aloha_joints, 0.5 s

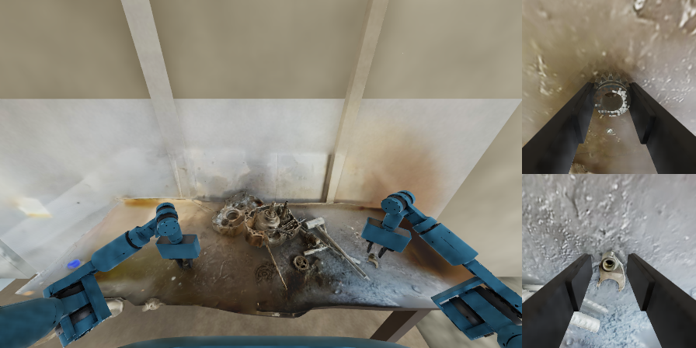R joints 146 -64 49 76 51 -109 -119, 514 -497 41, 1 1 -100, -53 -85 -1, 36. L joints -123 -73 141 -105 -38 111 -59, 470 322 21, 0 0 -100, 1 -100 0, 33. Torso joints 330. Base. Camera 53 2 697, 87 0 -49, 0 -100 0
[-2.151, -1.279, 2.461, -1.830, -0.671, 1.934, -1.023, 0.46, 2.552, -1.115, 0.857, 1.320, 0.883, -1.898, -2.075, 0.50, 0.330, 0.000, 0.000, 0.000]

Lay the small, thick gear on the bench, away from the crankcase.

[-2.148, -1.279, 2.463, -1.826, -0.667, 1.929, -1.021, 0.36, 2.542, -1.117, 0.855, 1.311, 0.877, -1.881, -2.080, 0.49, 0.330, 0.000, 0.000, 0.000]
